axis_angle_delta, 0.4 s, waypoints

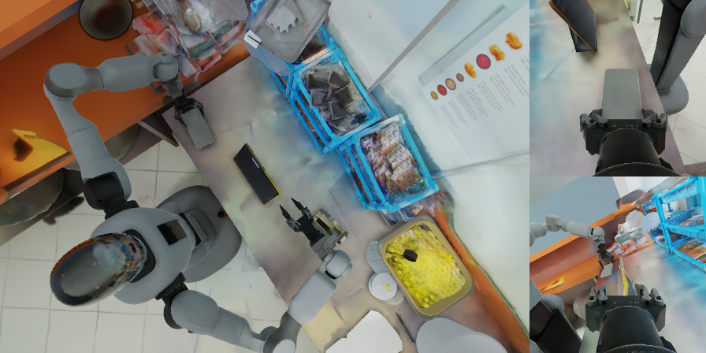R 455 -140 186, -7 96 -27, 90 -5 -43, 59. L 327 385 35, -8 -56 -82, -99 14 1, 87. Camera 386 -86 1460, 4 7 -100, 83 -56 0

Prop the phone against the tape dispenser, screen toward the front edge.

right position: -3.9 0.4 4.5; rotation: 0.54 -0.44 -0.71 12.4; gripper: 8.3
left position: -1.1 -6.2 7.6; rotation: -0.90 0.44 0.04 7.1; gripper: 7.0
